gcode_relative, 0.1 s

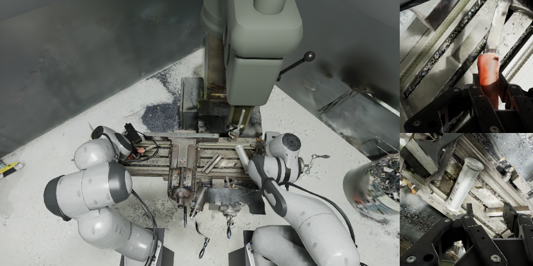R 368 -255 262, 23 9 -97, -68 73 -9, 43. L 457 386 119, 19 -26 -95, -79 -61 1, 26. Camera -86 24 1263, 51 1 -86, 3 -100 1

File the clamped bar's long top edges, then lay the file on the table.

T1 G91 G1 X0.0 Y0.0 Z0.0 A0.0 B0.0 C0.0 S43.5
T2 G91 G1 X-1.5 Y5.9 Z-13.5 A0.1 B0.2 C0.0 S0.2
